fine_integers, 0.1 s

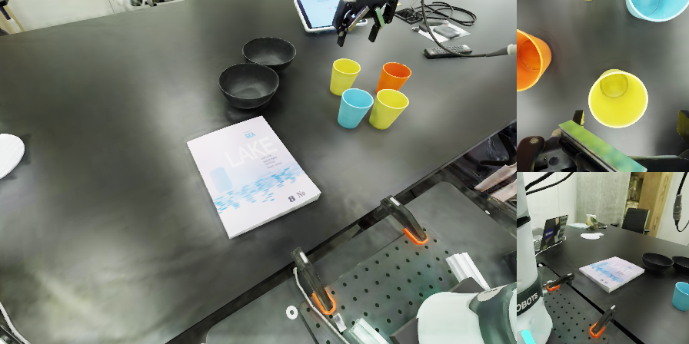R 595 -272 154, -1 -1 -100, 21 98 -1, 88. Camera 139 273 483, 50 -30 -81, -47 -88 3
59488,-27232,15402,-3265,-31147,193,8779

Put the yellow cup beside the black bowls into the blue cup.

60137,-27967,14291,-3181,-31230,-3,8840
